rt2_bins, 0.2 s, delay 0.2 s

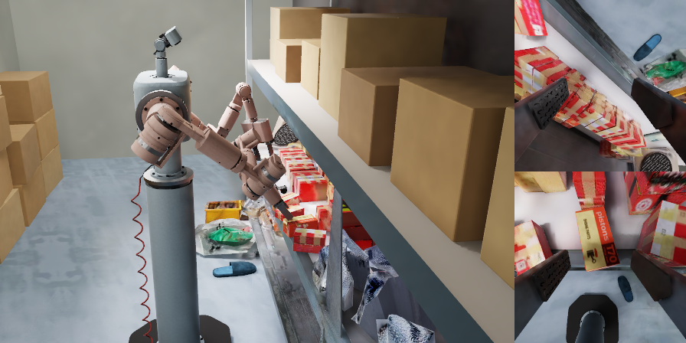R 439 -65 95, 59 0 -81, 0 -100 0, 79. L 429 406 161, 29 -3 -96, -64 74 -21, 82. Camera 85 -1768 893, 13 93 -34, 99 -14 0

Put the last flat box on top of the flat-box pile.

0 126 164 121 129 124 159 0 128 128 128 128 128 128 1
